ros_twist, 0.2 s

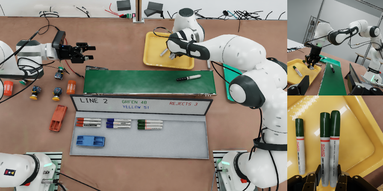R 660 -226 67, -1 -2 -100, -67 -75 2, 33. L 547 229 258, 0 -100 0, -94 0 34, 76. Camera 7 3 1092, 34 -3 -94, -1 -100 3

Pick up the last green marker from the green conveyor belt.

right_twist: {linear: {x: -0.003, y: -0.001, z: 0.002}, angular: {x: 0.00, y: 0.00, z: 0.00}}
right_gripper: {position: 0.000}
left_twist: {linear: {x: 0.000, y: 0.000, z: 0.000}, angular: {x: 0.00, y: 0.00, z: 0.00}}
left_gripper: {position: 0.076}
